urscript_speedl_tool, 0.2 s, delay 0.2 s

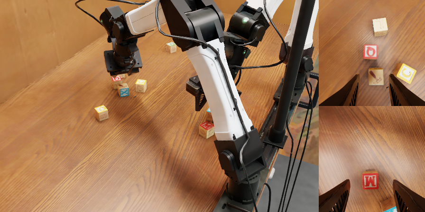R 126 603 824, -35 90 -27, -62 -1 79, 58. L -116 597 1024, -16 84 51, 96 1 28, 42. Camera 673, 0 57 82, 100 0 0

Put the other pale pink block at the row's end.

speedl(in_tool([-0.033, 0.002, 0.077, -0.02, -0.15, 0.00]), a=5) # right
rq_move(105) # right
speedl(in_tool([0.000, 0.000, 0.000, 0.00, 0.00, 0.00]), a=5) # left
rq_move(145) # left
